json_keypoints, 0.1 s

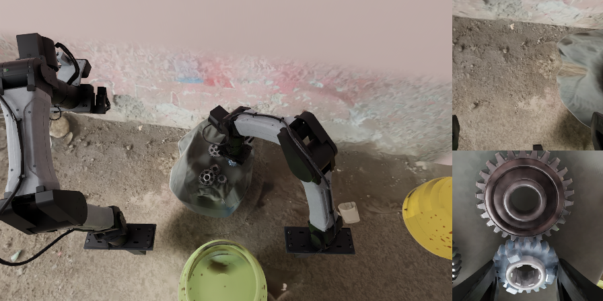R 273 -43 17, 0 0 -100, -49 -87 0, 44. L 281 357 307, 46 -1 -89, 0 -100 1, 98. Camera -171 -13 886, 49 0 -87, 2 -100 1
{"right": {"points": [273.6, -43.2, 137.2, 289.1, -14.7, 17.3, 257.4, -70.8, 17.2]}, "left": {"points": [226.5, 358.2, 413.7, 281.1, 298.0, 307.5, 281.5, 416.2, 306.4]}}

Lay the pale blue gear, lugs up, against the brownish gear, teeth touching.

{"right": {"points": [273.5, -43.0, 137.3, 292.3, -8.7, 17.4, 254.1, -76.5, 17.3]}, "left": {"points": [226.4, 358.2, 413.7, 281.1, 297.9, 307.6, 281.5, 416.1, 306.5]}}
